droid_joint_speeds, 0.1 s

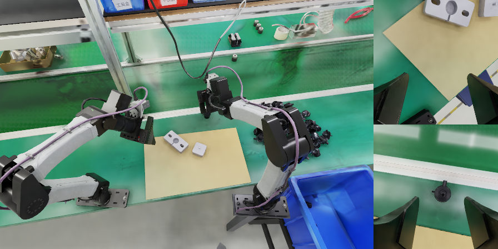R joints 27 100 63 -3 4 5, 416 -104 106, 72 30 -63, 37 -93 -2, 67. L joints -25 65 50 -44 17 -11, 203 152 140, 32 -48 -82, -39 -85 35, 86. Camera -182 -41 840, 55 4 -83, 5 -100 -1

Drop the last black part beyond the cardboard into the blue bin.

[-0.01, 0.00, 0.01, -0.01, -0.03, -0.02, 0.22, 0.00, 0.00, 0.00, 0.00, 0.00, 0.00, 0.00]
